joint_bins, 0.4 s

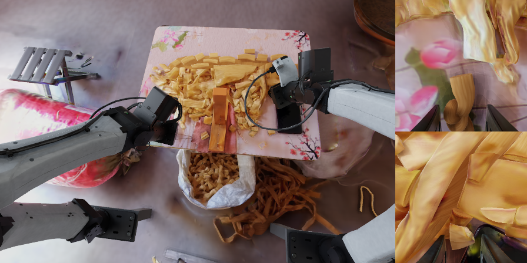R joints 14 114 68 -10 -8 -16, 452 -176 21, 49 26 -83, 52 -85 4, 30. L joints -32 92 47 -26 -7 -21, 286 158 22, 34 -7 -94, -17 -99 1, 38. Camera 90 10 611, 32 8 -94, 11 -99 -5

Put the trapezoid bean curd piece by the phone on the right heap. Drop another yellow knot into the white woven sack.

128 128 128 128 128 128 80 128 128 128 128 128 128 102
